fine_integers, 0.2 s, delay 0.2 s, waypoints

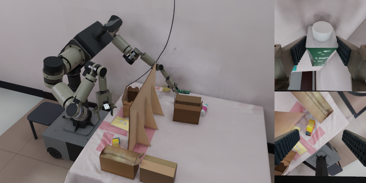R 329 -438 382, -1 -1 -100, -69 -72 2, 76. L 605 489 30, 56 13 -82, -12 99 8, 48. Camera 886 -1413 1325, -28 78 -56, 94 34 0
32921,-43849,38220,28988,-11634,-114,7560,60528,48922,2967,-1264,25294,1475,4775

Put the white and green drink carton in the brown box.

32921,-43849,38221,28988,-11634,-114,7560,60308,48887,2984,-1200,25309,1618,3492
